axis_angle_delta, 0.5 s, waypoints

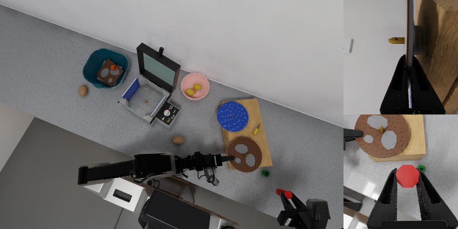R 239 -364 280, 64 30 -70, 42 -91 1, 24. L 303 -205 122, 48 -88 -3, -1 3 -100, 6. Camera 204 38 907, 22 9 -97, 38 -92 0

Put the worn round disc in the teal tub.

right position: 0.0 0.0 0.0; rotation: 0.91 -0.16 -0.39 0.1; gripper: 1.8
left position: 0.1 0.1 4.2; rotation: -0.89 -0.33 0.32 1.6; gripper: 0.0
